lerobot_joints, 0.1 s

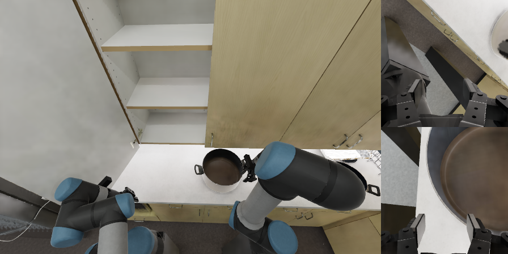R joints -213 -84 140 -128 -75 -121, 353 -280 197, -9 38 -92, 99 -4 -12, 50. L joints -165 -139 140 -87 -118 -21, 145 351 404, 6 -46 -89, 59 -70 41, 50. Camera -83 62 1161, 68 0 -73, -3 -100 -2
{"right_j1.pos": -213.0, "right_j2.pos": -84.0, "right_j3.pos": 139.5, "right_j4.pos": -128.5, "right_j5.pos": -74.6, "right_j6.pos": -121.4, "right_grip.pos": 59, "left_j1.pos": -164.9, "left_j2.pos": -139.0, "left_j3.pos": 139.5, "left_j4.pos": -86.7, "left_j5.pos": -117.6, "left_j6.pos": -20.8, "left_grip.pos": 59}

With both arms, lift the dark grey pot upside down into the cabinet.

{"right_j1.pos": -215.7, "right_j2.pos": -82.7, "right_j3.pos": 138.3, "right_j4.pos": -125.9, "right_j5.pos": -72.7, "right_j6.pos": -121.2, "right_grip.pos": 58, "left_j1.pos": -168.4, "left_j2.pos": -137.3, "left_j3.pos": 141.9, "left_j4.pos": -92.1, "left_j5.pos": -119.3, "left_j6.pos": -22.9, "left_grip.pos": 59}
